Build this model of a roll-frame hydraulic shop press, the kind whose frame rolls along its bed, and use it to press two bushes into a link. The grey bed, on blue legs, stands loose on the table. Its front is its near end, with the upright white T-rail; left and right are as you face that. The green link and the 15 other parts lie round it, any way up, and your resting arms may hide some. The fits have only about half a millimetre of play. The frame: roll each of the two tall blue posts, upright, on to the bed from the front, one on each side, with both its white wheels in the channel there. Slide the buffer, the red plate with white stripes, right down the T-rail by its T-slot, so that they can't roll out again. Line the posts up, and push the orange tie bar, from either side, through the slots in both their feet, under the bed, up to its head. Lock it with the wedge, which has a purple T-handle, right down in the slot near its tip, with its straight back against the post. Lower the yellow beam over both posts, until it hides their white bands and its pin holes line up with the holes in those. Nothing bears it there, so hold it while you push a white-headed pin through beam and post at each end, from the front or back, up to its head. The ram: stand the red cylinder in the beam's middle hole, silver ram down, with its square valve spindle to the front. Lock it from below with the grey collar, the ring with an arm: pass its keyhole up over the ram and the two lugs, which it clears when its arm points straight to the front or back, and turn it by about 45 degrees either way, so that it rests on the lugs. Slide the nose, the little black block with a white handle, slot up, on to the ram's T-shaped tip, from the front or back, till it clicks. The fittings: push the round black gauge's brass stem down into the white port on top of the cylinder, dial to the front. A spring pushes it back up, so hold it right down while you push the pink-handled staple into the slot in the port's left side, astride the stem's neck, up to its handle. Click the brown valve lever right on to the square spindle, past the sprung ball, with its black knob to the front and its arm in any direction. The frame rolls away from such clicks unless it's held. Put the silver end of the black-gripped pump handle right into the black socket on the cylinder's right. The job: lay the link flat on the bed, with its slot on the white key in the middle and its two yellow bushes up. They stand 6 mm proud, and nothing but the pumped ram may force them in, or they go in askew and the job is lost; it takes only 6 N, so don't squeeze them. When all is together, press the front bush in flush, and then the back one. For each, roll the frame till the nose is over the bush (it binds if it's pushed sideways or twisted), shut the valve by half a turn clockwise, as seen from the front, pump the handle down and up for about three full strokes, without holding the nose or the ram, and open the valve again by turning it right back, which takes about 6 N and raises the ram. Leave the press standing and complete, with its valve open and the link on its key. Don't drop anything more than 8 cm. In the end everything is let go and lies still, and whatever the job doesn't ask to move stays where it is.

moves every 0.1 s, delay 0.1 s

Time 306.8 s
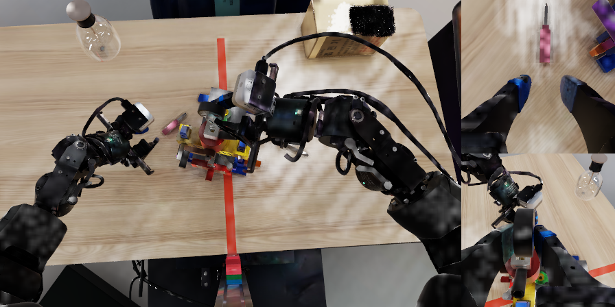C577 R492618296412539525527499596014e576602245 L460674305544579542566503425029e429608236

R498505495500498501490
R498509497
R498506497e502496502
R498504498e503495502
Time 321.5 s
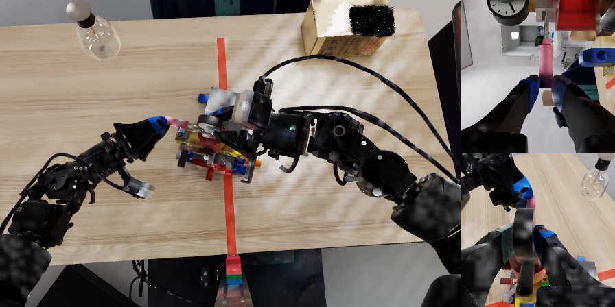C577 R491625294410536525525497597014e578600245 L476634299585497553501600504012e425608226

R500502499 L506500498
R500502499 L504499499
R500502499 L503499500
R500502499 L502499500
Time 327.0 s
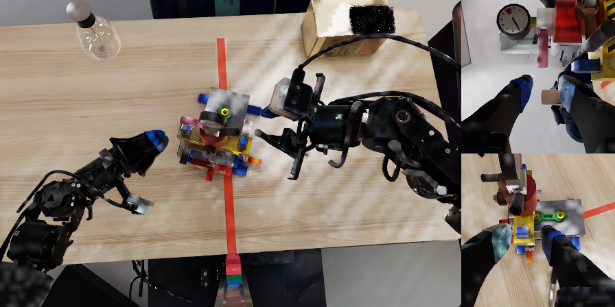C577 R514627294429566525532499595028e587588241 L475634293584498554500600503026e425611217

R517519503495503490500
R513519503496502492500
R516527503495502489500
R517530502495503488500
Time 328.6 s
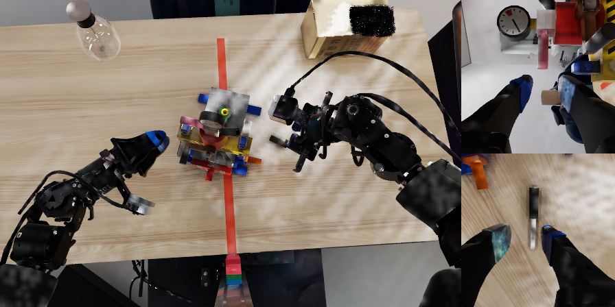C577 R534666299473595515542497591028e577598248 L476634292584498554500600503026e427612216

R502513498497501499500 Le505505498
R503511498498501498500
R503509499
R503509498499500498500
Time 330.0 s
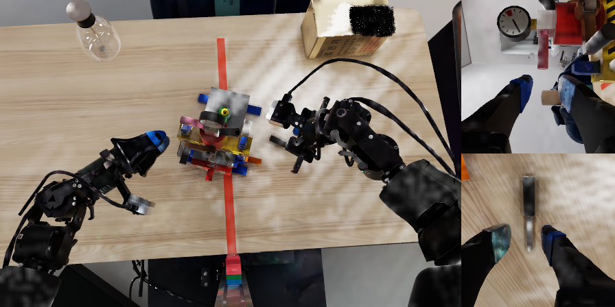C577 R536673299479597513544498590028e572602249 L476634292584498554500600503026e428613215

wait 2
R498511500499499501500
R497519501498499501500
R496519500497499501500
R495515501
R496512502
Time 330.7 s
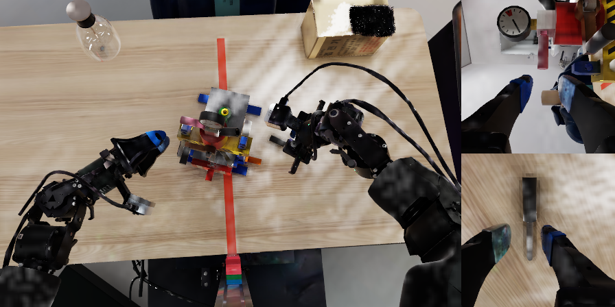C577 R536680299478597510543501590028e568603251 L476634292584498554500600503026e428613215

R497510501
R497508500
R498507500
R497506501
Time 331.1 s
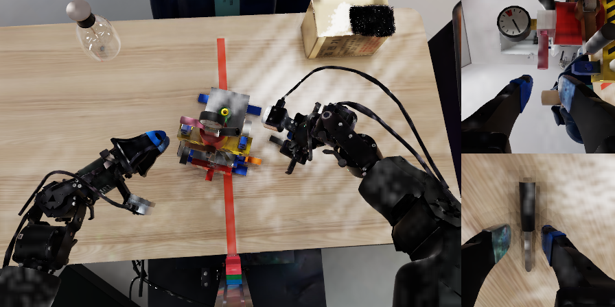C577 R535683299478597510543501590028e565605252 L476634292584498554500600503026e428613215

R497507501
R497507501499500501500
R498506500
R499502501
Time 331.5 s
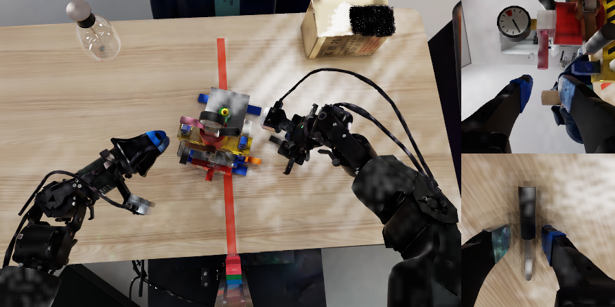C577 R534686300477597509543502590028e563606253 L476634292584498554500600503026e428613215

R499502499
R499502499500500500473
R499502499500500500473
R498502497500499501486
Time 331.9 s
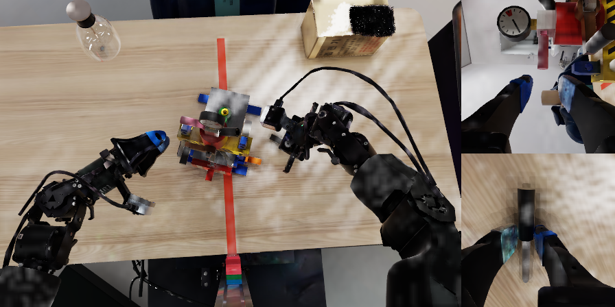C577 R534686300478597510544501590014e562606253 L476634292584498554500600503026e428613215

R498502497500499501488
R499502497500500500488
R500502497499500500488
R500503497
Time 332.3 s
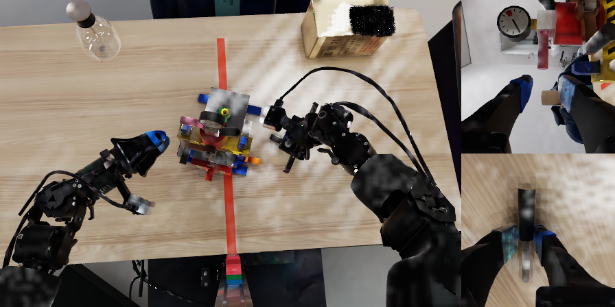C577 R534686301477597510543501590014e563606253 L476634292584498554500600503026e428613215

R499502497
R499502497
R499502497
R499502497
R499502497
R499502497
R499502497
R498491497
R498480496500501501490
R498479494503508502490
R499484494506514502490
R499491485504516503490
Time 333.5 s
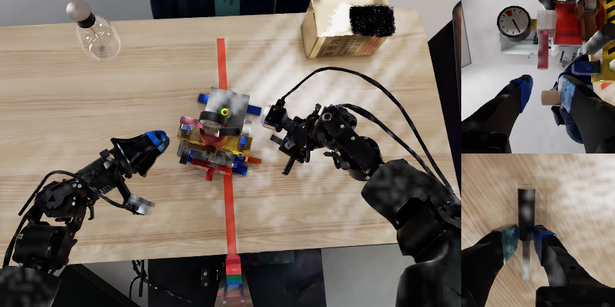C577 R534681298478597513550500587014e568605250 L476634292584498554500600503026e428613215

R499493483503516503490
R502495482503517502490
R503496481502517502490e512505475
R505499480501516501490e509505476
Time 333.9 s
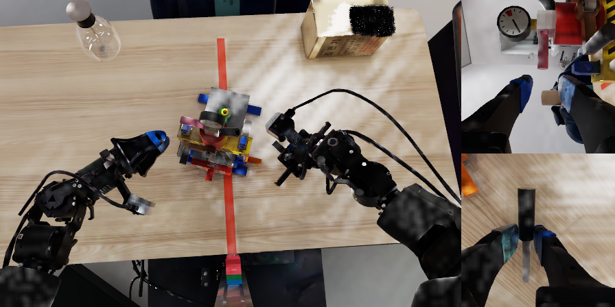C577 R533679292479595522569498573014e575606242 L476634292584498554500600503026e428613215

R505501482501515501490
R504501486500511500490
R504500489500508500490
R504499493501507500490
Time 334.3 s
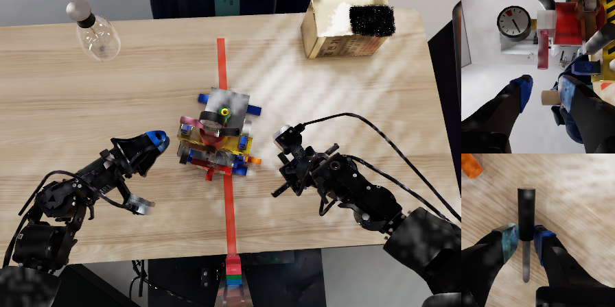C577 R535680285483595526581498559014e578607235 L476634292584498554500600503026e428613215

R504500494501506500490
R503500495500506500490
R503499496501506501490
R503499496501506501490
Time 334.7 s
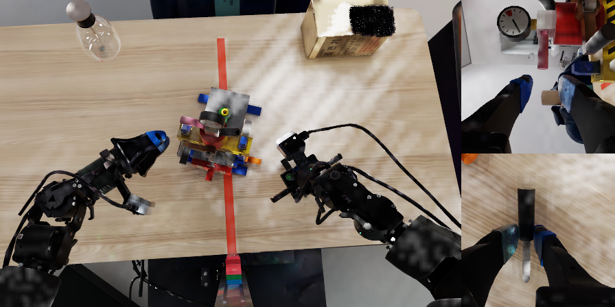C577 R536681282486596526585498552014e579608232 L476634292584498554500600503026e428613215

R503499497501504500490
R502498500
R501496503
R501496504
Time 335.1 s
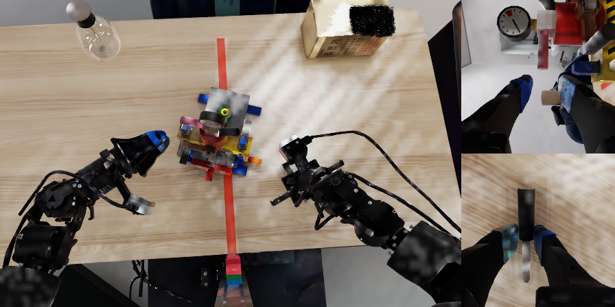C577 R537681280487596526587498549014e579608231 L476634292584498554500600503026e428613215

R501497504
R502497504
R501498503
R501498502
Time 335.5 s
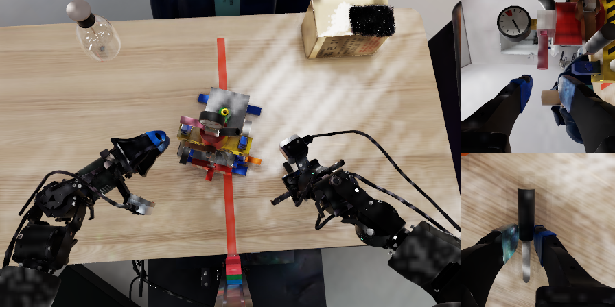C577 R537681281487595527587498549014e579608231 L476634292584498554500600503026e428613215

hold
hold
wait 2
R500503500
R499506500
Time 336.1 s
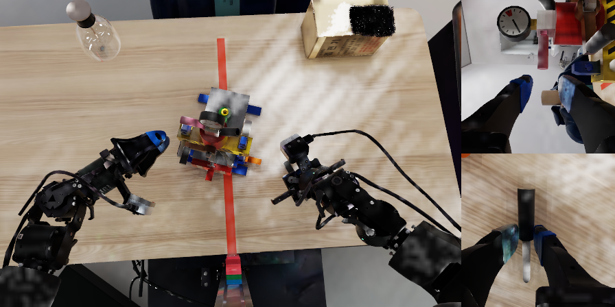C577 R537681281487595528587498549014e579607231 L476634292584498554500600503026e428613215

R499506499
R499507498
R499508498
R499507498
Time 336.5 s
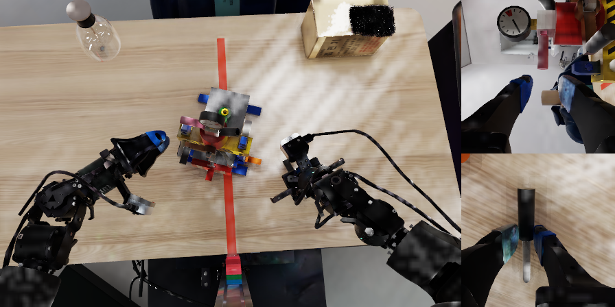C577 R537682282487595529588498548014e579608231 L476634292584498554500600503026e428613215

R498508497
R498509497
R498508496
R498508497
